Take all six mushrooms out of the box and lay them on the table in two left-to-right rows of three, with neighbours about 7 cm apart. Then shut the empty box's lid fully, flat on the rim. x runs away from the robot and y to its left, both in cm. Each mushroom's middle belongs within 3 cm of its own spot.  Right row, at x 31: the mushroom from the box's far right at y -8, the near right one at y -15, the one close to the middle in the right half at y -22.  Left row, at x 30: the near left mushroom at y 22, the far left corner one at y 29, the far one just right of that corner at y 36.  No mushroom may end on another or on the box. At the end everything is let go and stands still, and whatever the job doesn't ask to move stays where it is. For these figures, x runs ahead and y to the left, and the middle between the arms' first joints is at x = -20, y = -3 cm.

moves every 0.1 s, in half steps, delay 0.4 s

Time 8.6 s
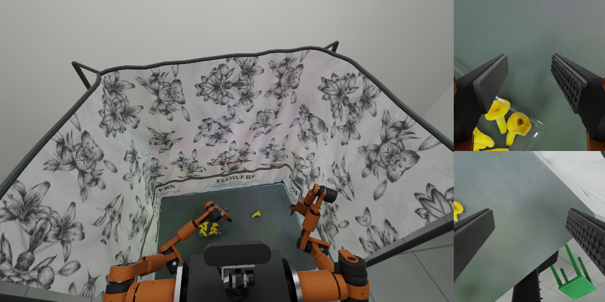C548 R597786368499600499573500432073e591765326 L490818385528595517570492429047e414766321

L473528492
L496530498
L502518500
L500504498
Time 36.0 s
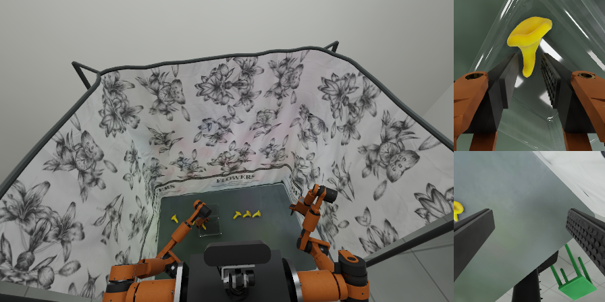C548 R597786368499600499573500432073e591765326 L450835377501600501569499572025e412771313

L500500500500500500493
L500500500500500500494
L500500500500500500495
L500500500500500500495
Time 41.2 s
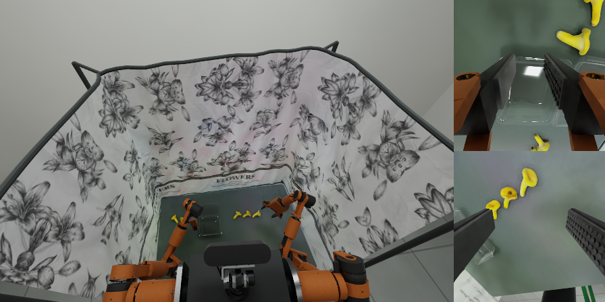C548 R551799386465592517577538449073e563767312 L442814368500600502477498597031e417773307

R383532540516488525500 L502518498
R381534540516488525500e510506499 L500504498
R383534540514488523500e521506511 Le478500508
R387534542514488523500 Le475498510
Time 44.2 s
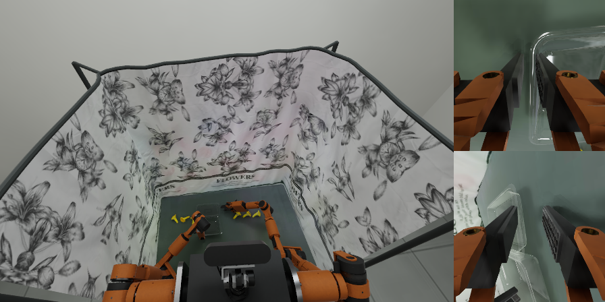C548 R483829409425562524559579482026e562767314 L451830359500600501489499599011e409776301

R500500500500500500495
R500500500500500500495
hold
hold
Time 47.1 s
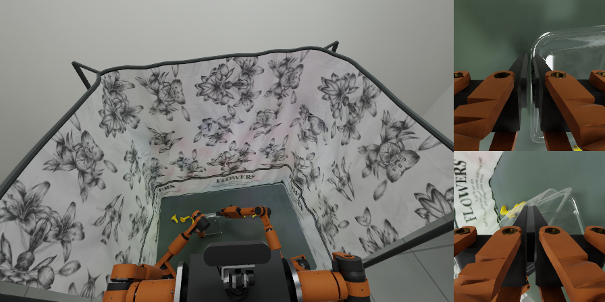C548 R474809389425562524559579481000e565774299 L452830360501600501489499599008e409776302

R502522474e525512484 L504442468500500500540
R504530466e530514476 L502464476500500500540
R504536472 L501482488500500500540
R502538478 L500496498500500500529e511502491
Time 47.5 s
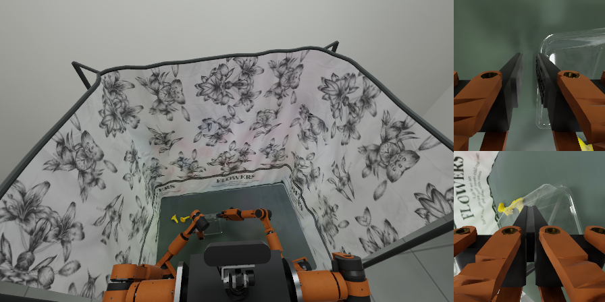C548 R474811386425562524559579481000e568776296 L451821356501600500490500599014e410776303

R501534484 L500500500500500500517e509502491
R501528490 L500500498500498500508
R502524494
R500522496
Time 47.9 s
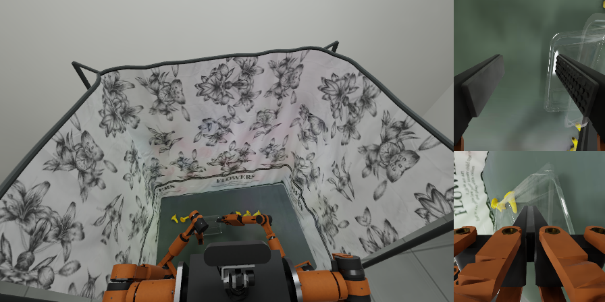C548 R475817380425562525559579482000e571778291 L452814352501600501490499599060e413776303

R500512496e512502503
Re512502505
hold
hold
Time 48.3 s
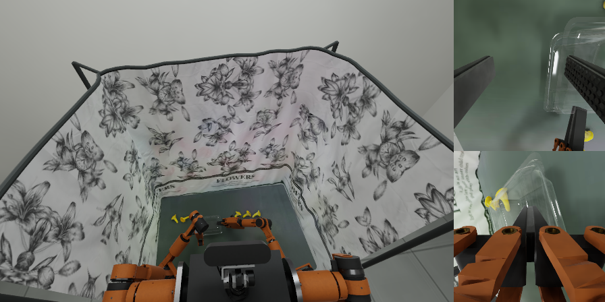C548 R475822378425561525558579482000e572778289 L452814352501600501489499599071e414776302

hold
R502490498
R502476500
R514452495500500500540
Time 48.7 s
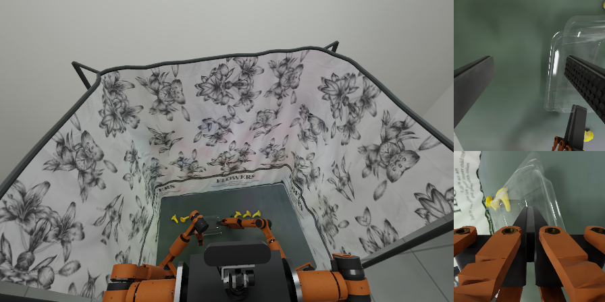C548 R474822378424561525558580482000e573779289 L452814352501600501489499599071e414776302

R530430492500500500540
R543428489500500500540
R549434487500500500540
R535454490500500502531
R522474492500500502519
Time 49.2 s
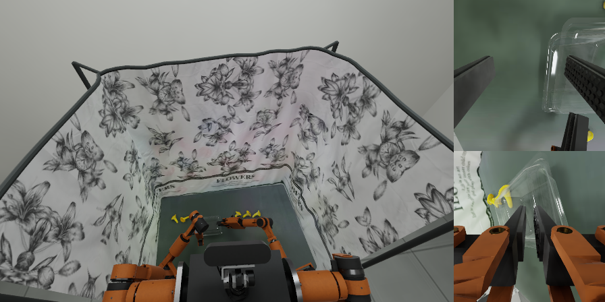C548 R476819376425562524559579481009e574779289 L452814352501600501489499599071e414776302

R508486495500500500506
R502496500
hold
hold
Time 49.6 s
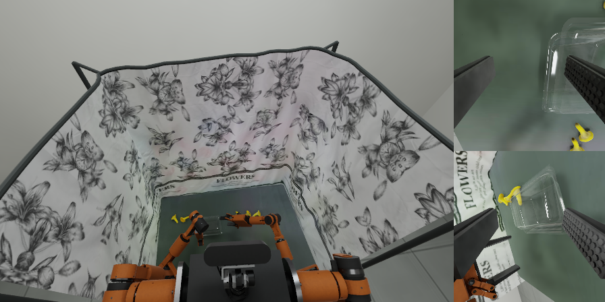C548 R485804375425561524559579482067e579780289 L452814352501600501489499599071e414776302

hold
hold
hold
hold
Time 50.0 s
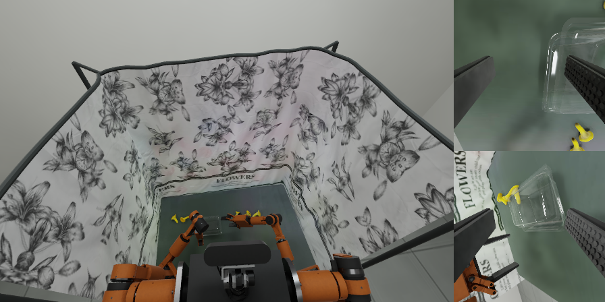C548 R486804374425562524559578481072e579780288 L452814352501600501489499599071e414776302

hold
hold
hold
hold
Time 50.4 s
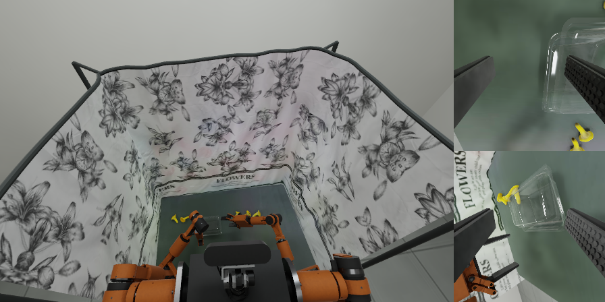C548 R486804374425562524559578481072e579780288 L452814352501600501489499599071e414776302

hold
hold
hold
hold
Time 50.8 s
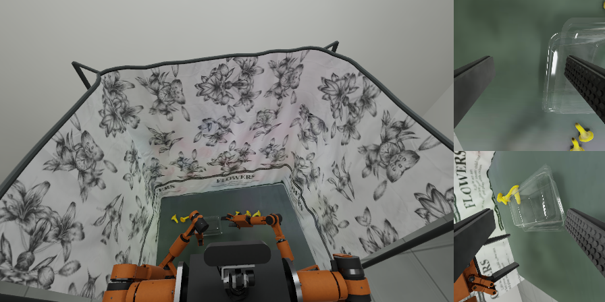C548 R486804374425562524559578481072e579780288 L452814352501600501489499599071e414776302

done
